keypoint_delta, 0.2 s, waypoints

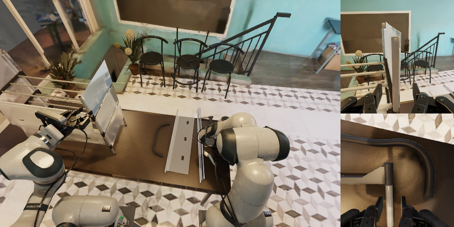R 313 1086 577, -1 100 8, 7 9 -99, 34. L -405 592 496, 37 22 90, 93 0 -37, 55. Camera 1116, 0 78 63, 100 0 0

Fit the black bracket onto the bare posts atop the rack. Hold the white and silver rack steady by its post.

R501514509501501494500499503 L500501507503502499494501501
